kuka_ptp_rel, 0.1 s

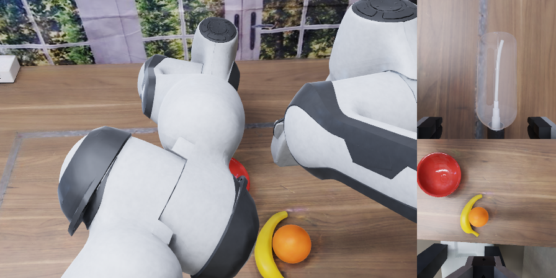R joints 4 -22 8 -145 3 121 53, 399 -163 315, -1 -2 -100, 4 -100 2, 0. L joints -39 55 28 -78 -19 142 -58, 748 23 113, 28 8 -96, 96 3 28, 76. Camera 2 52 869, 64 -3 -76, -5 -100 0

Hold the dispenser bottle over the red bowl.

L: PTP_REL {A1 -0.25, A2 0.84, A3 0.53, A4 0.92, A5 0.56, A6 -0.53, A7 -0.76}
L: GRIP(78.0)
